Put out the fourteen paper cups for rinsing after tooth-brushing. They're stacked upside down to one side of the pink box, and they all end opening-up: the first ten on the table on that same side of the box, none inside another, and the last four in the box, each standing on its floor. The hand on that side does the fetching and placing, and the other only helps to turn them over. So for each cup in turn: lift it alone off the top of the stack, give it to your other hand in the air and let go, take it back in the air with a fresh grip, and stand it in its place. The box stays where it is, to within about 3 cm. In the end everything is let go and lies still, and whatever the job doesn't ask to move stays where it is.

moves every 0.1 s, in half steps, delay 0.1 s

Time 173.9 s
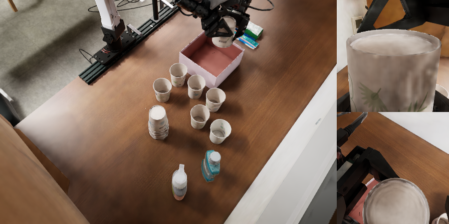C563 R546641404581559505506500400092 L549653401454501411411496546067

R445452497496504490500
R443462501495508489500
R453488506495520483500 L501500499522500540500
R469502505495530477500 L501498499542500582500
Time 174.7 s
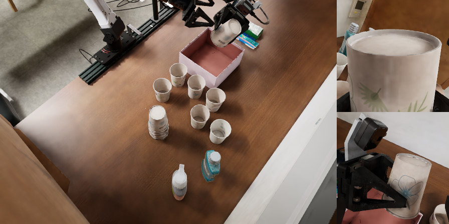C563 R535639410591538485487493401092 L549654401454502411433433533067

R480536491499554479500 L501498499575500649500
R481536488499554479500 L501498499575500649500
R498536472500548483500 L501498499575500649500
R514536459500542489500 L501498499571500642500
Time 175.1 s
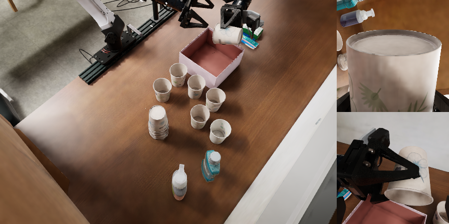C563 R534644414592526469470495405092 L549655401454502411488401504067

R515530461502532496500 L501498499555500608500
R516532468501520504500 L501498499534500567500
R518518472500512503500 L501498499517500536500
R523512475500508500500 L501498499509500519500
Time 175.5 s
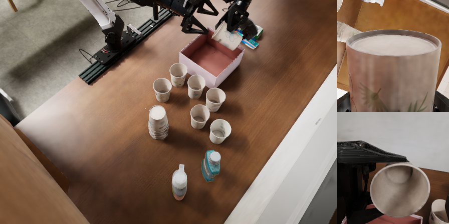C563 R536648410588523458458496409092 L548656401454502411536409479067

R523504478500506500500 L501498499505500509500
R520498478499506499500
R520490478499506496500
R522484479499504496500 L501494499
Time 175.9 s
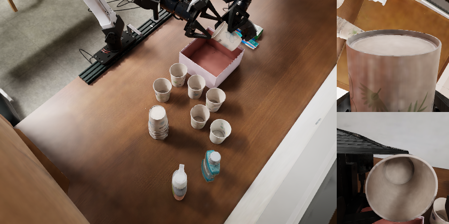C563 R540652409587524457457495410092 L548657401454503411541412476067

R523484478 L501494499
R522478479499504496500 L501494499
R517476483499504493500 L501494499
R512476486499502493500 L500496500
